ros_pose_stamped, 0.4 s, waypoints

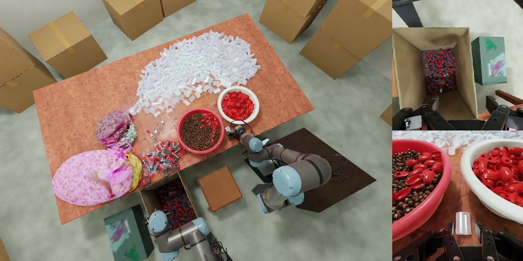R 539 -356 58, 60 -12 -79, -19 -98 1, 45. L 438 370 217, 8 19 -98, 37 91 21, 87. Camera 419 96 1349, 22 -19 -96, -66 -75 0
right_pose: {position: {x: 0.5388, y: -0.3555, z: 0.0578}, orientation: {x: 0.943, y: -0.087, z: 0.321, w: 0.033}}
right_gripper: {position: 0.0455}
left_pose: {position: {x: 0.4384, y: 0.3701, z: 0.2165}, orientation: {x: 0.191, y: 0.976, z: 0.102, w: 0.020}}
left_gripper: {position: 0.0874}

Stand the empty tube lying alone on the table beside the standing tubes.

right_pose: {position: {x: 0.5481, y: -0.3571, z: 0.0188}, orientation: {x: 0.942, y: -0.088, z: 0.321, w: 0.032}}
right_gripper: {position: 0.0457}
left_pose: {position: {x: 0.4384, y: 0.3700, z: 0.2165}, orientation: {x: 0.191, y: 0.976, z: 0.102, w: 0.020}}
left_gripper: {position: 0.0876}
